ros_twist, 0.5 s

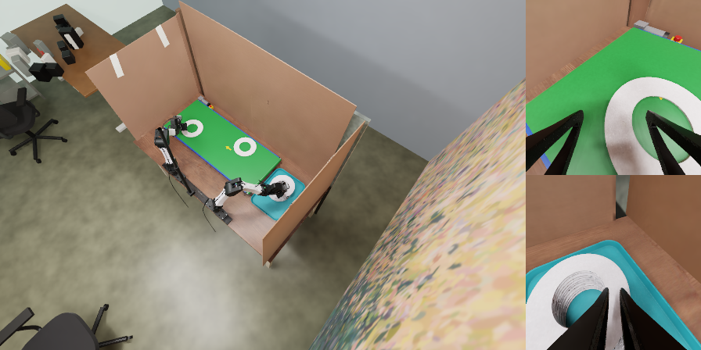R 462 -573 112, 71 -36 -60, -46 -89 -1, 15. L 345 543 110, 62 50 -60, 63 -78 1, 81. Camera -278 -984 2001, 34 30 -89, 66 -75 0

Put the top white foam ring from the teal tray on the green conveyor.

right_twist: {linear: {x: 0.001, y: 0.001, z: -0.018}, angular: {x: 0.00, y: 0.00, z: 0.00}}
right_gripper: {position: 0.015}
left_twist: {linear: {x: 0.000, y: 0.000, z: -0.019}, angular: {x: 0.00, y: 0.00, z: 0.00}}
left_gripper: {position: 0.080}
